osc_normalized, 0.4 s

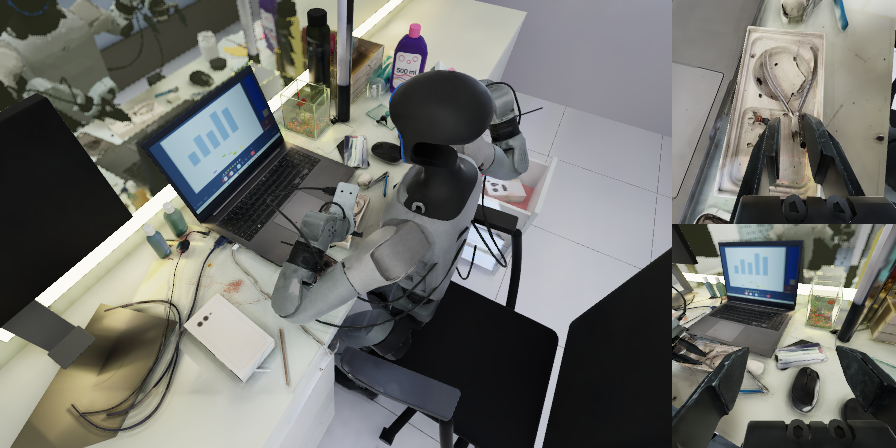R 164 -284 188, 88 36 -29, 36 -93 -5, 82. L 172 -12 24, 16 -66 -74, -97 -25 2, 19. Camera -82 460 724, 31 -52 -80, -86 -52 0

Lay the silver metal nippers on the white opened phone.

[0.000, 0.000, 0.000, 0.000, 0.000, 0.000, -1.00, -0.003, -0.002, -0.001, -0.001, 0.000, -0.001, 0.53]
